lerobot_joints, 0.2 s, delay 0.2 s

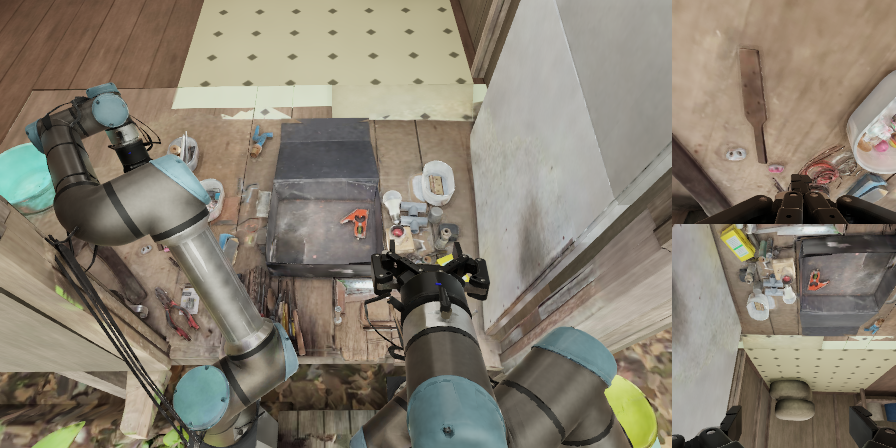R joints 129 -150 112 -102 -128 24, 146 -164 566, 86 -10 -50, 9 100 -5, 87. L joints -55 -133 -58 -111 95 -171, 569 506 125, -48 -23 -85, 42 -91 1, 0. Camera -145 -39 1086, 54 1 -84, 0 -100 -1
{"right_j1.pos": 128.8, "right_j2.pos": -150.2, "right_j3.pos": 111.8, "right_j4.pos": -102.0, "right_j5.pos": -128.4, "right_j6.pos": 24.0, "right_grip.pos": 100, "left_j1.pos": -55.1, "left_j2.pos": -132.7, "left_j3.pos": -58.4, "left_j4.pos": -110.6, "left_j5.pos": 95.0, "left_j6.pos": -171.1, "left_grip.pos": 1}

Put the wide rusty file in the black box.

{"right_j1.pos": 128.8, "right_j2.pos": -150.2, "right_j3.pos": 111.8, "right_j4.pos": -102.0, "right_j5.pos": -128.4, "right_j6.pos": 24.0, "right_grip.pos": 100, "left_j1.pos": -52.7, "left_j2.pos": -133.8, "left_j3.pos": -63.1, "left_j4.pos": -100.4, "left_j5.pos": 96.5, "left_j6.pos": -167.6, "left_grip.pos": 57}
